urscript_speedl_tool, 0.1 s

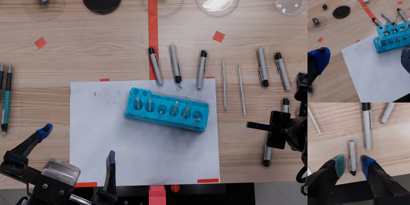R 242 646 32, 3 99 10, 98 -1 -17, 20. L -110 534 12, 29 45 84, 91 15 -39, 94. Camera 698, 0 99 13, 100 0 0

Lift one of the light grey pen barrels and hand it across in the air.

speedl(in_tool([0.000, 0.000, 0.000, 0.00, 0.00, 0.00]), a=5) # right
rq_move(203) # right
speedl(in_tool([0.000, 0.000, 0.000, 0.00, 0.00, 0.00]), a=5) # left
rq_move(0) # left
